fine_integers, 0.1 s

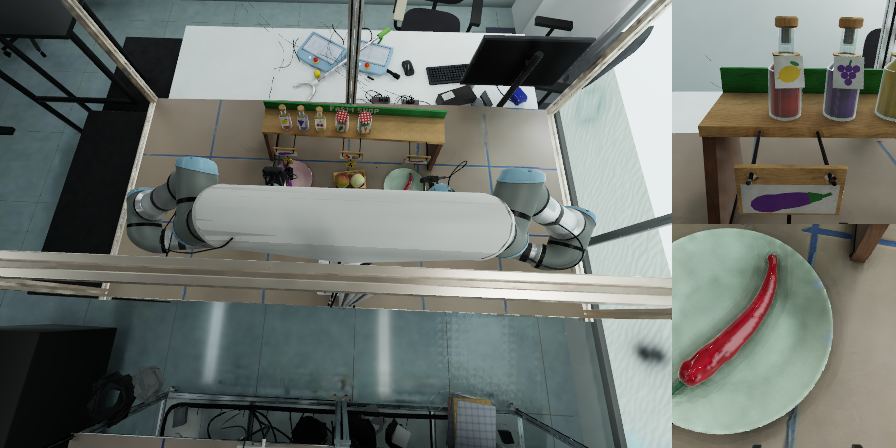R 334 -397 105, 25 -6 -97, 12 -99 10, 62. L 447 321 247, 92 -3 -39, -3 -100 1, 62. Camera -233 23 1540, 29 2 -96, 4 -100 -1
33382,-39665,10499,30298,2014,3832,6245,44708,32127,24713,26041,-284,17192,6171

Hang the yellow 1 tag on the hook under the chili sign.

31741,-50511,5861,31054,1437,1078,6178,44709,32126,24703,26045,-282,17190,6183
